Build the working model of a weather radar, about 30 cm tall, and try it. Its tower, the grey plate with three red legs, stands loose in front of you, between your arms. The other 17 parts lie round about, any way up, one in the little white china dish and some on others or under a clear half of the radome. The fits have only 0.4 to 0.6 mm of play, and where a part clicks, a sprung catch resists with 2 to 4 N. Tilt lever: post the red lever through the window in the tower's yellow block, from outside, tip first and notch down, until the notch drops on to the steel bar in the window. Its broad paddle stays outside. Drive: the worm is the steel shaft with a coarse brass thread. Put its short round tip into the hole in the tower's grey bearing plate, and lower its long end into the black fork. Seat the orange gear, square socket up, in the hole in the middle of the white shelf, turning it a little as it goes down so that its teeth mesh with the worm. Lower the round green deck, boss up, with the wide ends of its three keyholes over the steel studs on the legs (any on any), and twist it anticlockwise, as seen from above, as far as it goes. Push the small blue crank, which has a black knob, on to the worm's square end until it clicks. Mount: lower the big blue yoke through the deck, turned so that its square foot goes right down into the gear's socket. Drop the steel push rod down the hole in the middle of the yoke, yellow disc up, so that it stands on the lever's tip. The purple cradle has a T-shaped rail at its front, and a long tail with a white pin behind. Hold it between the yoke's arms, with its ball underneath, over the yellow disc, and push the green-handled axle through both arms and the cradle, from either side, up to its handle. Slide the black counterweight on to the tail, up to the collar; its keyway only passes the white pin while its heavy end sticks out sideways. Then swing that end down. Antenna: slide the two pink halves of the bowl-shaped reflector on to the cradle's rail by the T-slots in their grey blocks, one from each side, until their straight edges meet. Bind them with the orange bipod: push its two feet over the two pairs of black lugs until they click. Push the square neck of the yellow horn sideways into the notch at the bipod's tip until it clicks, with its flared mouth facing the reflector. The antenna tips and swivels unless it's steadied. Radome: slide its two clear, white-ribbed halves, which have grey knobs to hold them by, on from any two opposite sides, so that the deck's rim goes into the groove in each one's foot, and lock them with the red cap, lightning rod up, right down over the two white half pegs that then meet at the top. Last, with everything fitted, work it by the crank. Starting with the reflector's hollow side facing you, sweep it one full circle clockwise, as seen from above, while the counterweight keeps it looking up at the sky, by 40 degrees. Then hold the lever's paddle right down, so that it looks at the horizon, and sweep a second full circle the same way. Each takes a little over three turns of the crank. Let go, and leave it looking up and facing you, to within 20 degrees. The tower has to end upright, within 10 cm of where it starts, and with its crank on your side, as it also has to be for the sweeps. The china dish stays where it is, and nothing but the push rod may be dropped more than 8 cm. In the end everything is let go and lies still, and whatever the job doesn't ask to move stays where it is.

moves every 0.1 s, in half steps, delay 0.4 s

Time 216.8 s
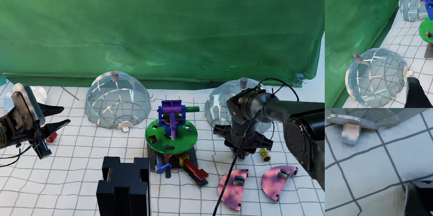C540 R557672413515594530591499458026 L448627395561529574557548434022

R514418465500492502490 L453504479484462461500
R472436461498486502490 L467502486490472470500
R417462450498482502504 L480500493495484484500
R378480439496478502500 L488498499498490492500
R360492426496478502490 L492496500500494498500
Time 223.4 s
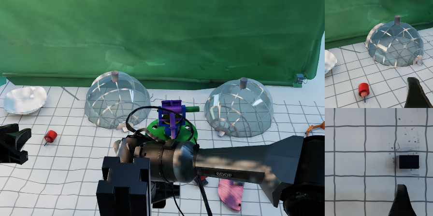C540 R496654361499594535600502496043 L432628387536526590593501462022

R579470628541486516500
R587464621543484514500
R598458605547480509500
R605456592548478507500
R614454564550472503500 L500490504500500498500
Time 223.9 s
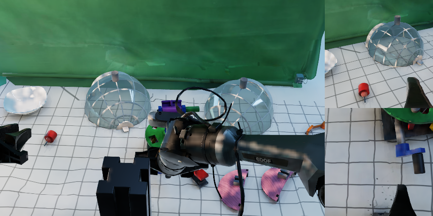C540 R510649384488583555599514500043 L432628387536526590593501462022

R616454542552468501500 L498478506500498498500
R610458502550462497500 L479460521503486490500
R601462470548458495500 L460446536505474484500
R574474428544454496500 L433450552502458472507
R553482399540450496500 L411452563502444462507
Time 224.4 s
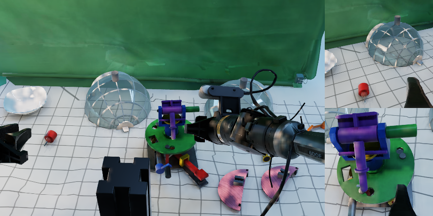C540 R535640402476560576597517517043 L432627387536525590593500463022

R520494383532450500500 L399480562495434452506
R493502380526452503500 L395508556487432445500
R475508403520460507500 L406544541477434441500
R470510430517470509500 L420566530469438442500
R472512463510480507500 L445588515461444440505
